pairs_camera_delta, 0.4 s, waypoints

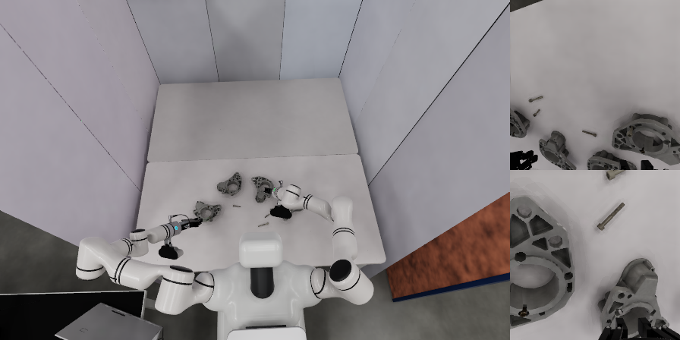R 74 104 1437, -21 2 98, -96 -21 -20, 19. L -256 227 1297, 47 -7 88, -88 -1 47, 19. Camera 1386, -1 -48 -88

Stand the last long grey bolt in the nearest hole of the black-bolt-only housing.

R: position x=+10 y=+64 z=-36 rotation rx=-24.4 ry=+6.5 rz=+33.3 grip=+1 | L: position x=+0 y=+0 z=+0 grip=+1
